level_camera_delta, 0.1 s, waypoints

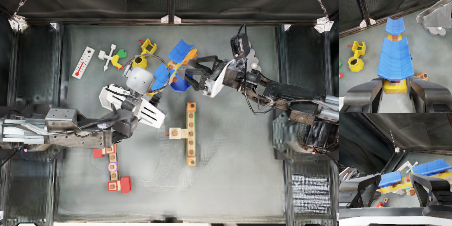R 47 589 180, -87 27 40, 47 67 57, 55. L -41 620 119, 39 74 55, 87 -10 -49, 31. Camera 864, 1 100 10, 100 -1 0

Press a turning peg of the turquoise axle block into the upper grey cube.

R516570476525495495501 L505503501500501501487
